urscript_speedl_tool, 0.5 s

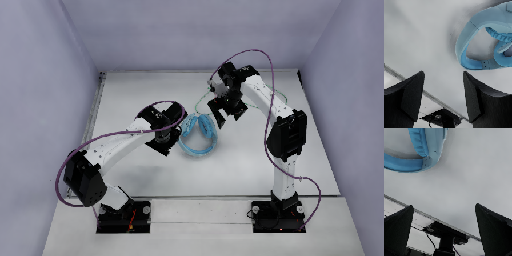R 147 794 506, -20 98 1, 82 16 55, 87. L -87 798 393, -10 96 28, 50 -19 84, 54. Camera 952, 0 86 51, 100 0 0

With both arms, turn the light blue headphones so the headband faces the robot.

speedl(in_tool([0.000, 0.000, 0.001, 0.01, 0.01, 0.00]), a=5) # right
rq_move(28) # right
speedl(in_tool([0.000, 0.003, -0.004, -0.01, -0.02, 0.01]), a=5) # left
rq_move(107) # left
